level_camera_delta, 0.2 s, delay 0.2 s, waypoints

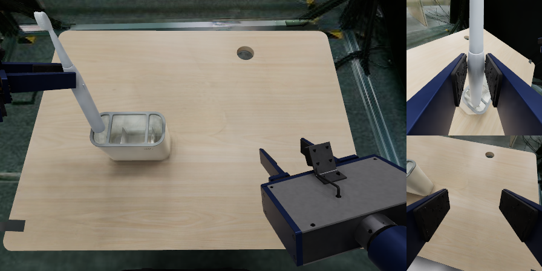R 134 377 123, -17 72 67, 97 -1 25, 62. L -219 334 237, 76 51 40, 59 -28 -76, 21. Camera 579, 1 93 38, 100 -1 0

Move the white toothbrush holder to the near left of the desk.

R498499502500501500499 L500521500500500500479
